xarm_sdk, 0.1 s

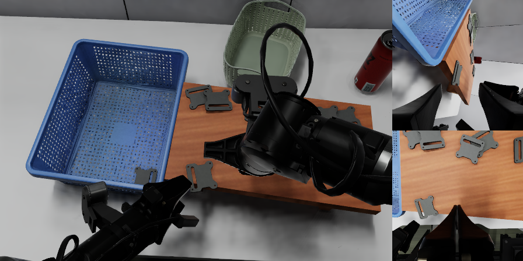R 232 -62 187, 32 1 -95, -1 -100 -1, 0. L 184 47 145, 71 -62 -34, 25 -23 94, 57. Camera -2 11 691, 48 2 -88, 5 -100 0
right.set_servo_cartesian([232.4, -61.7, 186.7, -179.3, -18.7, -1.0])
right.set_gripper_position(0)
left.set_servo_cartesian([183.7, 46.9, 144.9, 109.8, -0.3, 48.6])
left.set_gripper_position(485)

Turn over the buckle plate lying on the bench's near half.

right.set_servo_cartesian([231.5, -65.4, 183.5, -180.1, -17.9, -0.8])
left.set_servo_cartesian([184.0, 46.8, 145.0, 109.8, -0.3, 48.6])
left.set_gripper_position(491)
